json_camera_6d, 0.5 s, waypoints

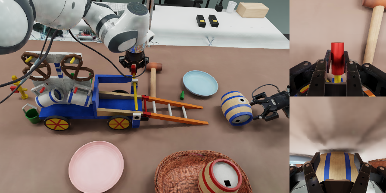R 526 78 957, -81 42 41, 6 76 -65, 74. L -54 -129 924, -10 43 90, 99 -2 12, 22. Camera 745, 10 -66 -75
{"right": {"position": [0.526, 0.078, 0.957], "rotation": [0.586, 0.502, 0.636, 0.059, 0.757, -0.651], "gripper": 0.074}, "left": {"position": [-0.054, -0.129, 0.924], "rotation": [-0.068, -0.902, 0.427, 0.992, -0.017, 0.122], "gripper": 0.022}}

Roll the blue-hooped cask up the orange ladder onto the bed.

{"right": {"position": [0.526, 0.078, 0.957], "rotation": [0.587, 0.501, 0.636, 0.060, 0.756, -0.651], "gripper": 0.074}, "left": {"position": [-0.057, -0.192, 0.977], "rotation": [-0.075, -0.903, 0.423, 0.997, -0.063, 0.044], "gripper": 0.000}}
